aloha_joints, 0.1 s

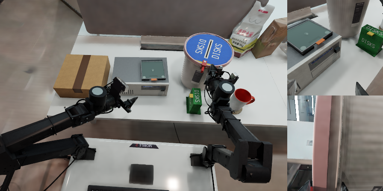R joints -1 63 27 38 -2 90, 380 -306 253, 100 1 0, 0 0 -100, 29. L joints -49 48 33 -4 -3 2, 231 71 224, 66 -67 -34, -71 -70 0, 68. Camera -186 -9 864, 54 3 -84, 6 -100 1
[-0.853, 0.842, 0.583, -0.063, -0.050, 0.034, 0.78, -0.018, 1.107, 0.474, 0.665, -0.037, 1.570, 0.33]

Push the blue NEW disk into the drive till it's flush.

[-0.853, 0.842, 0.583, -0.063, -0.050, 0.034, 0.79, -0.022, 1.105, 0.478, 0.653, -0.041, 1.570, 0.48]
